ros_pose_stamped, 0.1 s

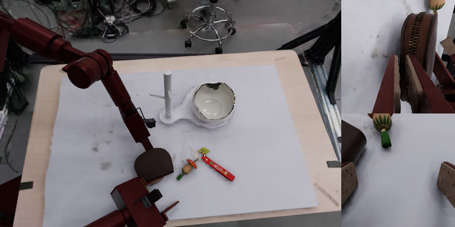R 432 -150 16, 81 7 -58, 9 -100 0, 73. L 446 -11 41, 8 -66 -75, -5 -75 66, 5. Camera 398 -234 736, 21 37 -90, 88 -48 1
right_pose: {position: {x: 0.4324, y: -0.1504, z: 0.0159}, orientation: {x: -0.888, y: -0.041, z: -0.458, w: 0.020}}
right_gripper: {position: 0.0727}
left_pose: {position: {x: 0.4461, y: -0.0112, z: 0.0414}, orientation: {x: 0.934, y: -0.011, z: 0.044, w: 0.353}}
left_gripper: {position: 0.0053}

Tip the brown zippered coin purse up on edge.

right_pose: {position: {x: 0.4320, y: -0.1475, z: 0.0172}, orientation: {x: -0.887, y: -0.043, z: -0.459, w: 0.024}}
right_gripper: {position: 0.0738}
left_pose: {position: {x: 0.4460, y: -0.0119, z: 0.0417}, orientation: {x: 0.924, y: -0.009, z: 0.044, w: 0.379}}
left_gripper: {position: 0.0453}
